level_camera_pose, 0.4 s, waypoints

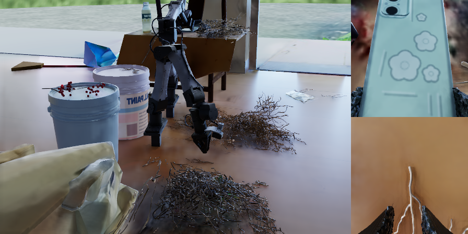R 125 758 1808, 22 97 -8, -34 0 -94, 29. L 69 356 2814, 30 66 69, 93 -5 -36, 78. Camera 820, 0 32 95, 100 1 0
R531689702522597492466500406029 L517589954530566569593495464078

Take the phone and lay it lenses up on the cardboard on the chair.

R534699700521597493465501406028 L517593953529568568593496464037
